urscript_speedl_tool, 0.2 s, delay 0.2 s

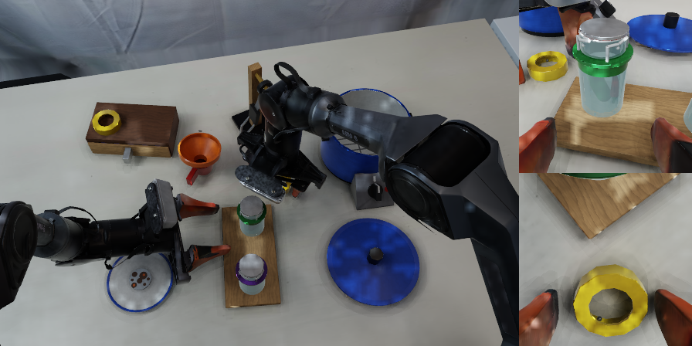R 33 725 421, -1 100 0, -84 -1 54, 65. L -72 704 315, 90 35 25, 27 0 -96, 65. Camera 743, 0 86 52, 100 0 0

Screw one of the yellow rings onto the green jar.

speedl(in_tool([0.000, 0.000, 0.000, 0.00, 0.00, 0.00]), a=5) # right
rq_move(158) # right
speedl(in_tool([0.000, 0.000, 0.000, 0.00, 0.00, 0.00]), a=5) # left
rq_move(87) # left
